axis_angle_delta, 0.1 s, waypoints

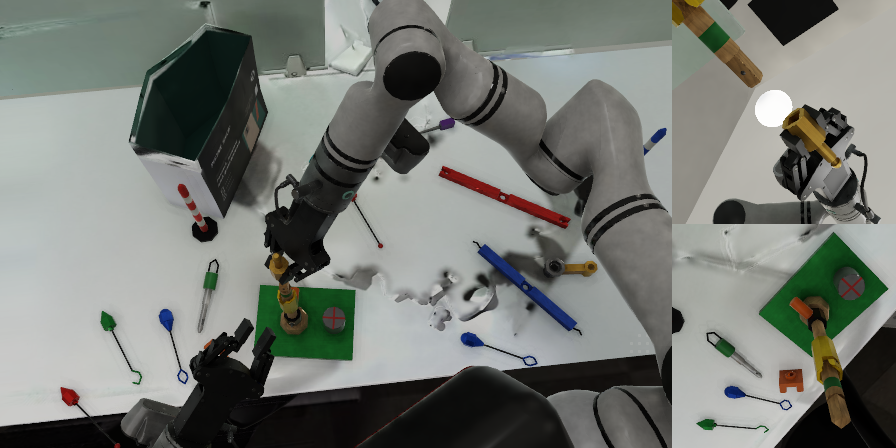R 340 -22 309, -4 50 -87, -99 -11 -1, 22. L 278 52 341, 30 -86 40, 57 50 65, 25. Camera 124 49 1017, 30 -20 -93, -57 -82 0

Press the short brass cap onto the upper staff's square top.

right position: 0.0 -0.1 -0.4; rotation: 0.08 0.09 0.99 1.5; gripper: 0.0
left position: 0.0 0.0 0.0; rotation: 0.42 0.91 0.07 0.7; gripper: 2.6
